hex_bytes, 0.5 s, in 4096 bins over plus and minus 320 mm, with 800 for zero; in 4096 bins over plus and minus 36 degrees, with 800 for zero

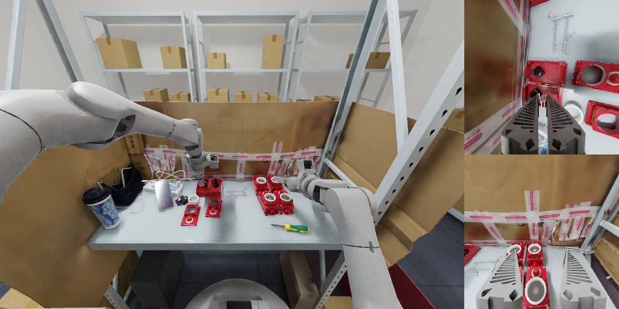R 274 472 618, 0 50 87, 100 0 0, 119. L -162 551 684, -2 94 35, 10 35 -93, 20. Base. Camera 618, 0 48 88, 100 0 0

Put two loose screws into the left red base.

80080080080080080002D7FA82684A8047FB807DBF800800800
